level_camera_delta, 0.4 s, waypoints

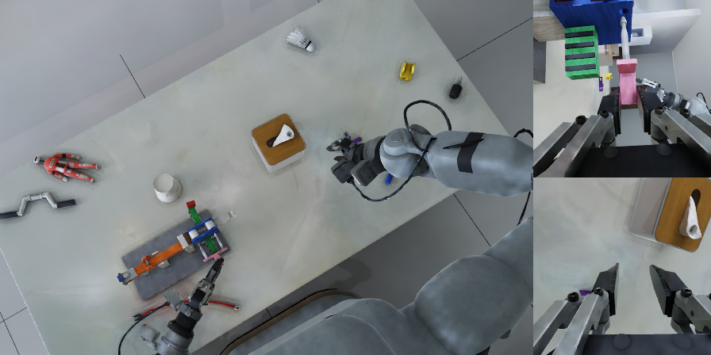R 169 1227 373, -35 88 31, -64 -47 61, 35. L -112 1241 99, 49 0 87, 0 -100 0, 16. Camera 1365, 0 97 24, 100 0 0

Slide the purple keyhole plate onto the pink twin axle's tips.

R546525546482528462501 L501500500500500500484
